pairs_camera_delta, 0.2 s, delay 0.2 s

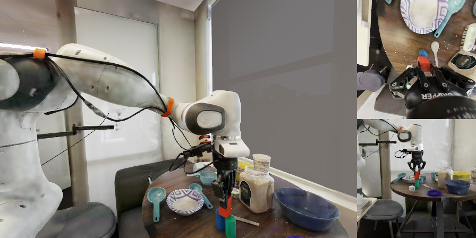R 150 262 454, 3 100 7, 66 -7 75, 29. Camera 400, -2 -100 -7

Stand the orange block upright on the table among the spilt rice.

position x=-36 y=-27 z=-13 grip=-29
